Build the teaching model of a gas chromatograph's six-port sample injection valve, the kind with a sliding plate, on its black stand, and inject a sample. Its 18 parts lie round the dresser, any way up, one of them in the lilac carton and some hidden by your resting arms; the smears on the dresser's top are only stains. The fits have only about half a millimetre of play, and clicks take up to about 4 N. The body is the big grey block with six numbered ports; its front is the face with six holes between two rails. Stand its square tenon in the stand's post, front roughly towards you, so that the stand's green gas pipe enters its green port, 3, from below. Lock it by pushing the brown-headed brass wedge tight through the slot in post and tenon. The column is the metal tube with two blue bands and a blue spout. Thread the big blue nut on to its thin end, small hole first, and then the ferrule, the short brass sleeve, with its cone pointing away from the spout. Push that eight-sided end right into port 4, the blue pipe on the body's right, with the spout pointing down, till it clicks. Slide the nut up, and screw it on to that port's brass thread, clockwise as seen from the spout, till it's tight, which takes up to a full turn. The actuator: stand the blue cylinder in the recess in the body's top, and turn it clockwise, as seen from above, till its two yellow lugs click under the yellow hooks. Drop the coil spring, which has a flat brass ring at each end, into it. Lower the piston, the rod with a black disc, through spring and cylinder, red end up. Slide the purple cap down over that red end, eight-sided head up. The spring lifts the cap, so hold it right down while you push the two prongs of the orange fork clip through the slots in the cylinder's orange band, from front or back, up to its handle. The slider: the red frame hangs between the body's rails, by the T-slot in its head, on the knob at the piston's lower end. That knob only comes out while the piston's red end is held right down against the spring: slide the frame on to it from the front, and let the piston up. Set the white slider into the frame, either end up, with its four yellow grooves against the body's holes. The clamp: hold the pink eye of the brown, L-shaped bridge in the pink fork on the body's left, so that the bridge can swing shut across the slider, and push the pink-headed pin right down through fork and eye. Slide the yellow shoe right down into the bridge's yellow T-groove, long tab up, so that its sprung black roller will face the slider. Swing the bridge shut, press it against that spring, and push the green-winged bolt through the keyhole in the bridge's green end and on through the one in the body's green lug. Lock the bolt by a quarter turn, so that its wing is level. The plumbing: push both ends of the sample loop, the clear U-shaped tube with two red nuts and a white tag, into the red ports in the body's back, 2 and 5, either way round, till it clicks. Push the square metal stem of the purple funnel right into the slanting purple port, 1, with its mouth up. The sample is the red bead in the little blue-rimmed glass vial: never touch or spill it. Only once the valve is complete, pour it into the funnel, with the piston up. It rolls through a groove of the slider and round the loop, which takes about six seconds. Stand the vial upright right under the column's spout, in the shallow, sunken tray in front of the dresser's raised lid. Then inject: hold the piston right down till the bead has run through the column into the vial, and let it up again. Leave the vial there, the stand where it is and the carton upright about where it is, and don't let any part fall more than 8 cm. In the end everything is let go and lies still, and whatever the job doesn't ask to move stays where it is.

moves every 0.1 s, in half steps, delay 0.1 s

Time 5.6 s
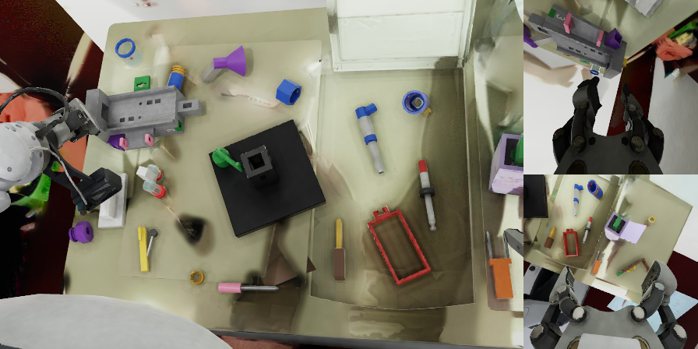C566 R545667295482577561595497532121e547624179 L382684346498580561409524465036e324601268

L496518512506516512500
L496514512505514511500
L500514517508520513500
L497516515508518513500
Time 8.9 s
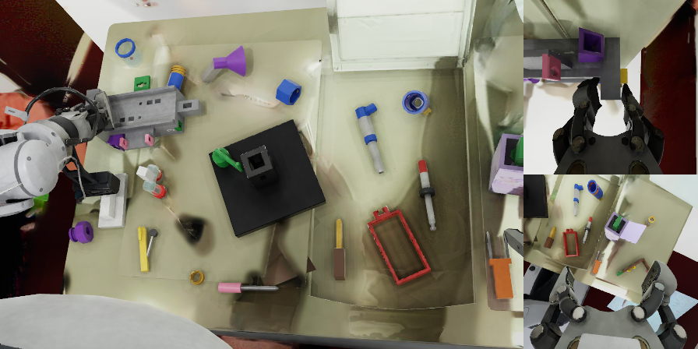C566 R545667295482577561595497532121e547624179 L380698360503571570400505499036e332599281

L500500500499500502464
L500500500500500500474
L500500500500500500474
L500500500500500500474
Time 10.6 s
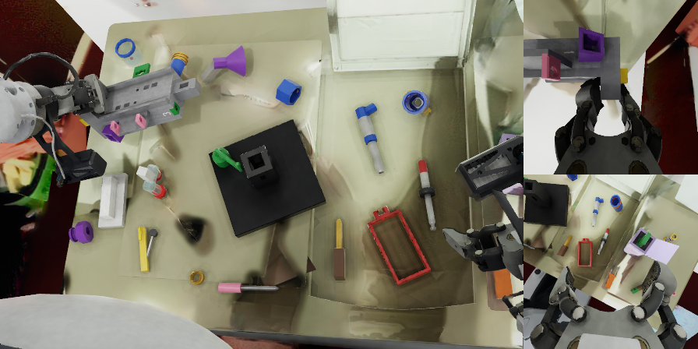C566 R527673300471571564591500541121e544627181 L387684357515585551402521493026e328589279

R453514510505494506500 L522464514486498485490
R439518515508490506500 L528466503475498480490
R451516509504492505500 L522468511486498485490
R451514509505494506500 L519468511486496485490
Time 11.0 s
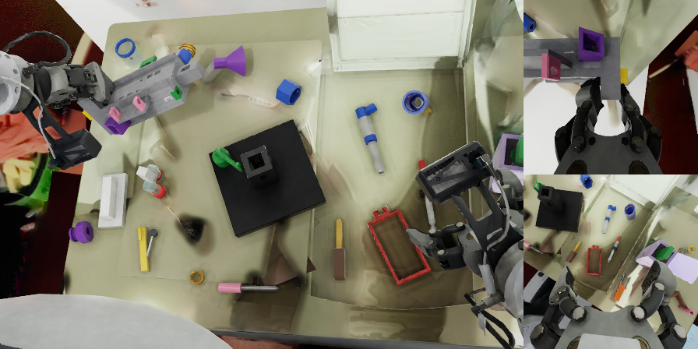C566 R516676302465567565589502546121e543630182 L392678358524589538406531488026e329586281

R442518515508492506500 L527472500475496480490
R451516509504494505500 L523472509486498485490
R452514512506494505500 L519474508486496485490
R439518515508490506500 L525478496475494480490
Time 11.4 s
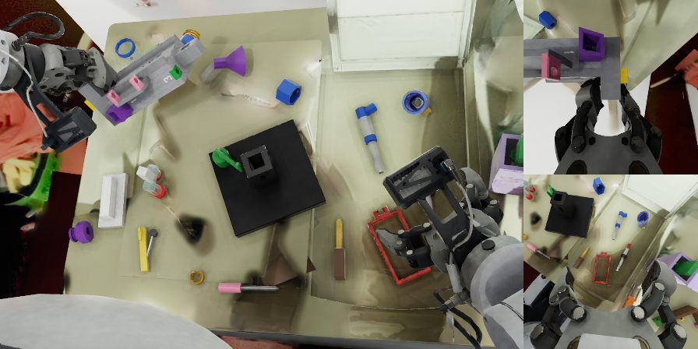C566 R507680304460563566587502550121e542633184 L396674357534590527410539481026e331585283

R453514508504492505500 L519480504485496484490
R453512510505494506500 L518482506486496485490
R439516515508492506500 L522484496477492481490
R451516509504492505500 L520488500483494485490
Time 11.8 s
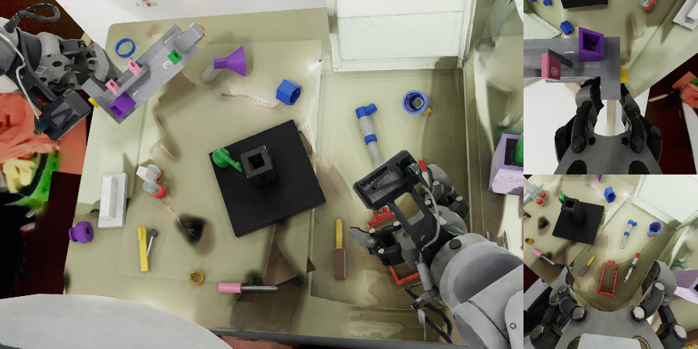C566 R497683306455559567584503554121e539637187 L400671356544589514416546471026e333585285

R450512511505492506500 L516492499482494487490
R441516517508492506500 L521492491474492481490
R451514509505494506500 L517492497483494485490
R450514511505492506500 L517492497483492485490
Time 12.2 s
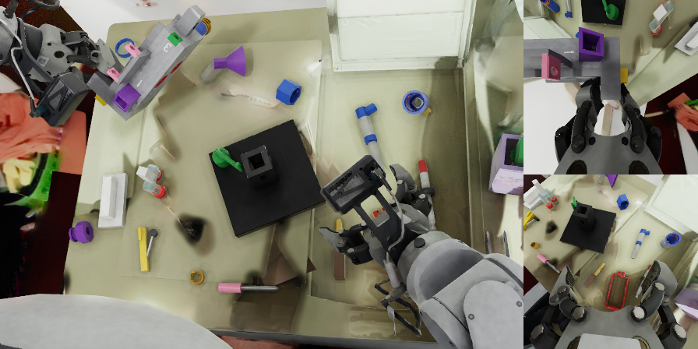C566 R487686309449555566581504559121e536641191 L403670355553585504423550460026e336587288

R439518515506490505500 L523490492475490480490
R453514510504494505500 L518492496482494484490
R452512512505494506500 L515494496482494487490
R439518515508490506500 L522490494474492481490
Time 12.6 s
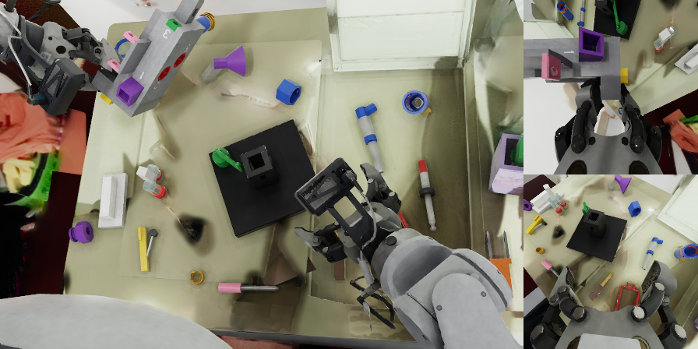C566 R477690311444551566578504563121e533644194 L407669354562578495431551449026e338589290

R451512509505492506500 L518492496483494485490
R464508509504496505500 L515494496482492484490
R466508510505496504500 L523488492474490478490
R474506506 L526488492469488478490
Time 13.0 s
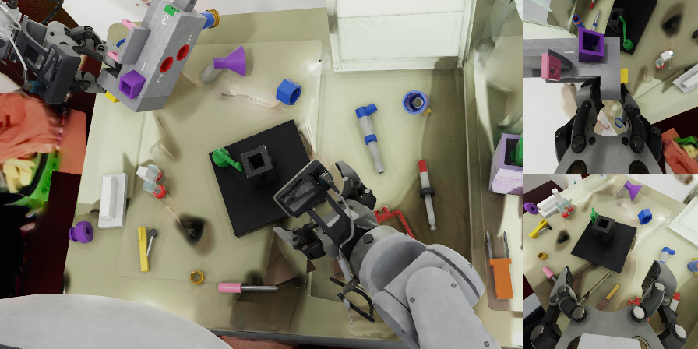C566 R469692313440546565575504567121e530647198 L410667352571569487441550437026e341592292

R489500502 L529488491468488477490
R497498500 L529486491470490476490
L530486489470490476490
L531482488468488477490
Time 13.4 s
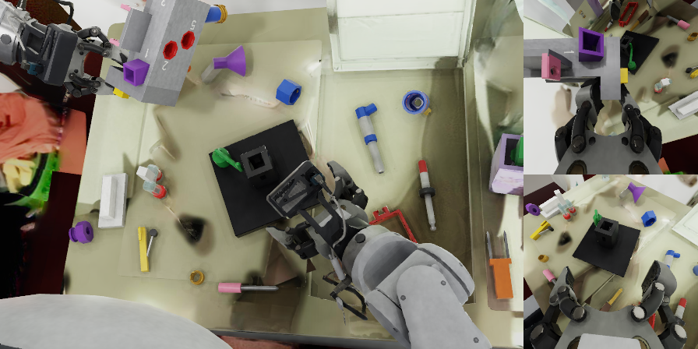C566 R467693313439546565574504567121e529648199 L416665350583553480454542422026e346597294

L531482488468488477490
L527480490474488478490
L524484490477490484490
L520484492481492486490
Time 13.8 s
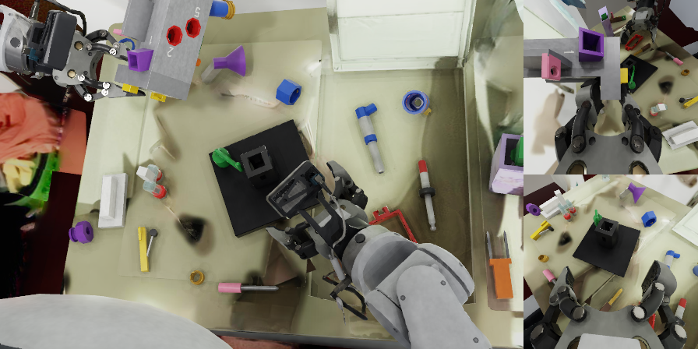C566 R467693313439545565574504567121e529648199 L421662347591536478466530411026e349602294

L514488495488496489490
L511488498491496491490
L514486498490496490490
L516486495487496488490e506498505
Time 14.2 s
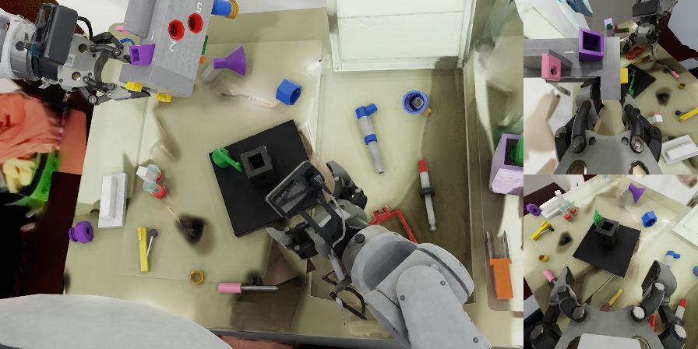C566 R467693313439545565574504567121e529648199 L424661346594528479472524407026e349604294

L516486495487496488490e506496505
L511490495489496492490
L507490497495498494490
L504494498
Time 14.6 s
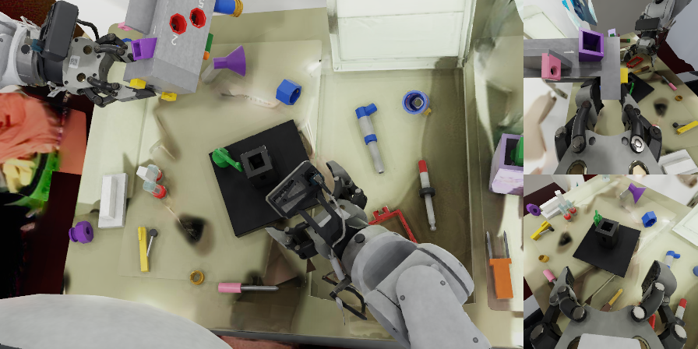C566 R467693313439545565574504567121e529648199 L426659345596520480476518405026e350604294

L503492500
L502492501
L502492501
L503492502
L503492502
L503492500
L502492501
L502492501
L503492502
